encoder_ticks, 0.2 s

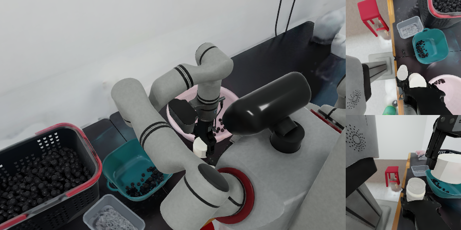R joints 11 111 -105 -85 -98 -80 92, 194 5 105, -15 83 -54, 98 17 0, 60. L joints -91 -96 122 89 94 102 4, 246 3 235, 0 -1 -100, 99 -12 0, 57. Camera -227 448 1074, 55 -39 -74, -58 -82 0
2174,3312,850,1086,935,1137,3095,60,1015,961,3440,3056,3121,3214,2093,57

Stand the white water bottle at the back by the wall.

2165,3309,851,1064,932,1136,3113,42,1015,961,3440,3056,3121,3214,2093,42
